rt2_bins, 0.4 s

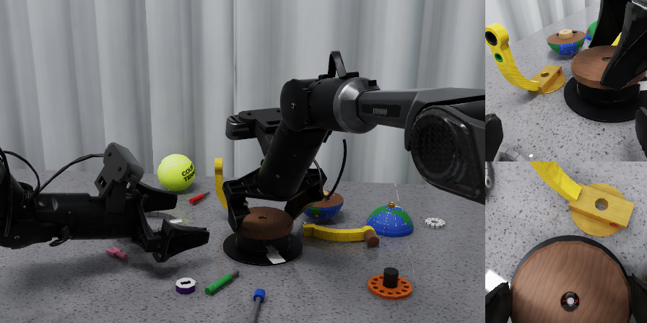R 455 -12 50, 43 29 -86, 55 -84 -1, 85. L 435 99 50, 58 -78 -22, -81 -57 -14, 99. Camera -311 -83 391, 94 12 -32, 13 -99 0

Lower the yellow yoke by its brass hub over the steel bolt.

0 128 128 123 128 128 128 139 128 128 128 128 128 128 0
